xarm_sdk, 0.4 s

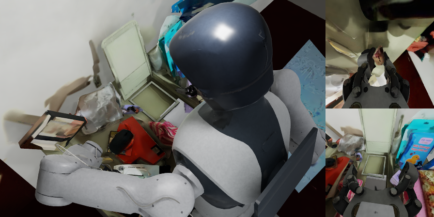R 357 -247 237, 96 14 -24, 14 -99 -2, 121. L 394 286 43, 13 4 -99, -27 96 0, 17. Camera -123 400 1319, 35 -38 -86, -73 -69 0
right.set_servo_cartesian([357.4, -247.2, 237.3, -176.3, -75.9, 4.3])
right.set_gripper_position(850)
left.set_servo_cartesian([393.5, 285.7, 43.1, 180.0, 7.9, -164.4])
left.set_gripper_position(119)

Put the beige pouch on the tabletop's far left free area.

left.set_servo_cartesian([393.8, 286.3, 40.6, 179.9, 7.9, -164.9])
left.set_gripper_position(265)
